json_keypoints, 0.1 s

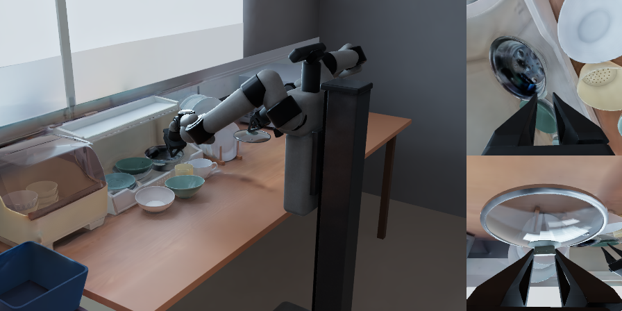R 470 -319 162, 67 7 -74, -11 99 0, 34. L 648 -3 108, 41 -20 -89, -80 39 -46, 26. Base. Camera -786 1539 858, 55 -76 -34, -81 -59 0
{"right": {"points": [390.1, -327.2, 250.4, 473.1, -345.5, 161.5, 467.4, -291.8, 161.6]}, "left": {"points": [597.9, 20.9, 215.1, 629.0, 6.2, 97.8, 666.2, -11.7, 119.1]}, "base": [0.0, 0.0, 0.000]}

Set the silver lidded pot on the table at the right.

{"right": {"points": [390.0, -327.1, 250.4, 471.3, -328.6, 161.5, 469.2, -308.7, 161.5]}, "left": {"points": [603.2, 17.5, 213.8, 630.3, 4.7, 95.1, 668.7, -14.6, 115.5]}, "base": [-0.3, 0.1, 0.000]}
